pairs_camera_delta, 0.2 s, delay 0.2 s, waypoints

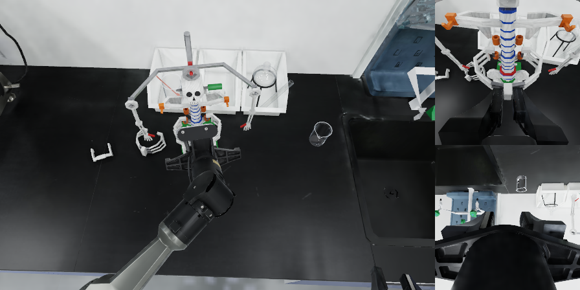R 319 245 517, 18 -51 84, -98 -15 12, 33. L -40 5 676, -13 -37 92, 99 -14 9, 11. Camera 839, 0 -47 -88

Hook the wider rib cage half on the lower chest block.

R: position x=+0 y=+0 z=+0 rotation rx=-0.2 ry=-0.2 rz=+0.3 grip=+1 | L: position x=-1 y=-1 z=+5 rotation rx=-1.2 ry=+0.4 rz=+0.3 grip=-11
